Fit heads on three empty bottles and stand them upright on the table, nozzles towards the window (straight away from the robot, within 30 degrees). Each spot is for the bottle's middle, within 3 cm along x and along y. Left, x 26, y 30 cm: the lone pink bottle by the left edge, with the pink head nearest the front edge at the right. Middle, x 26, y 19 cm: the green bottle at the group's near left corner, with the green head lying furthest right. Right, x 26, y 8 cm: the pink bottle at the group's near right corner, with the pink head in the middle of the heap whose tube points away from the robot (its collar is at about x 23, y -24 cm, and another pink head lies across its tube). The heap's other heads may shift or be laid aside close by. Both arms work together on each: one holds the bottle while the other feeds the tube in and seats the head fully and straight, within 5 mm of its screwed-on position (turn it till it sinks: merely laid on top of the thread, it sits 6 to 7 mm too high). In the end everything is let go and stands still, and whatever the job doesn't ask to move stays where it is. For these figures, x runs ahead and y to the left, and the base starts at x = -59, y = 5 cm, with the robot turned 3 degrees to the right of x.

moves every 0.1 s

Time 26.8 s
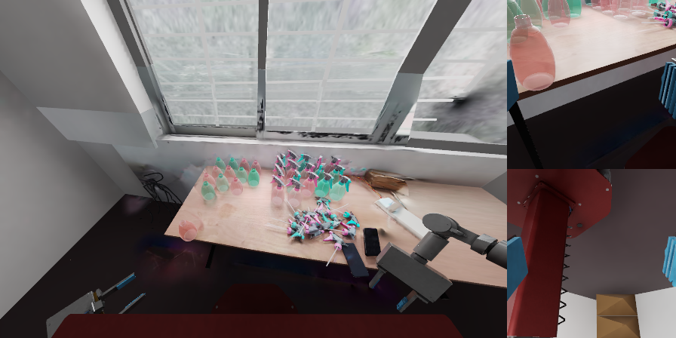C541 R615669271457580458569500428075e658585245 L404652278561524575577501437074e369586177 E500541

B518498505
B518498504
B517499504
B517499505
B517499505
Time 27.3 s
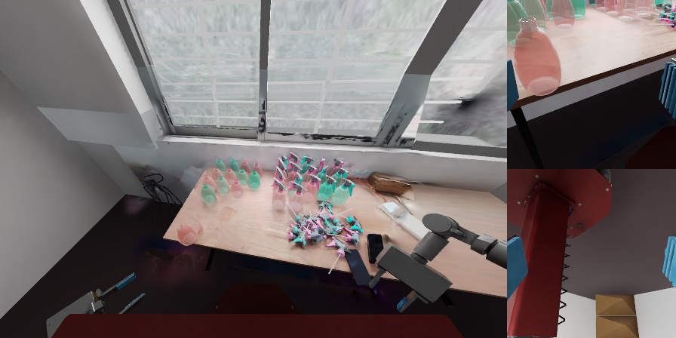C541 R612669270457580458570500428075e655584245 L401652275561524576578501437074e367586175 E500541

B518499505
B518499505
B518499504
B518499504
B518499504
